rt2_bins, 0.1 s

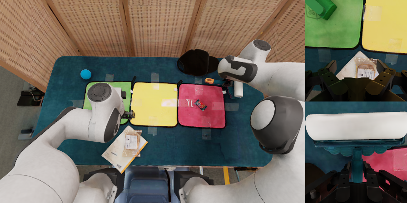R 605 -439 68, 1 0 -100, -99 15 -1, 24. L 333 146 154, 0 0 -100, 8 -100 0, 85. Camera 159 -14 879, 35 1 -94, 4 -100 0

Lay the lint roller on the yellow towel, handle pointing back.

0 120 148 128 127 128 147 254 128 128 128 128 128 128 0
